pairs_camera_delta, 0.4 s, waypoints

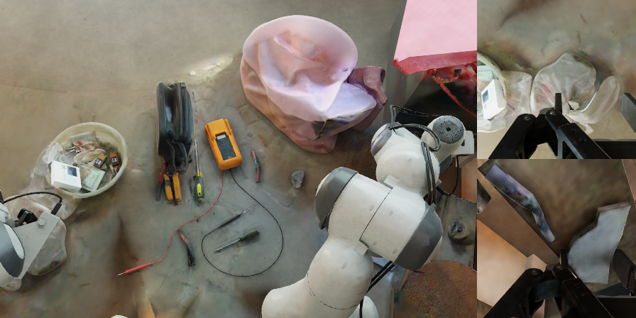R 585 -10 1279, 28 17 94, -64 -70 32, 50. L -504 206 972, -9 35 93, -42 83 -36, 63. Camera 1315, 0 -40 -92

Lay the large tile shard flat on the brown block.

R: position x=+1 y=-6 z=+3 rotation rx=+0.5 ry=-0.8 rz=-0.8 grip=-15 | L: position x=+0 y=+0 z=+0 grip=-1
